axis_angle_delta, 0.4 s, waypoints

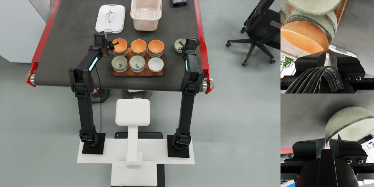R 688 -366 40, 72 -23 -65, 58 72 38, 10. L 638 199 118, 73 -16 -67, -11 93 -34, 6. Camera -42 -40 937, 36 2 -93, 4 -100 -1

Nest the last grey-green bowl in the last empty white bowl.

right position: -0.1 0.1 2.6; rotation: 0.09 -0.50 0.86 0.7; gripper: 0.0
left position: -0.1 0.0 -1.0; rotation: -0.53 0.85 -0.04 1.1; gripper: 2.4
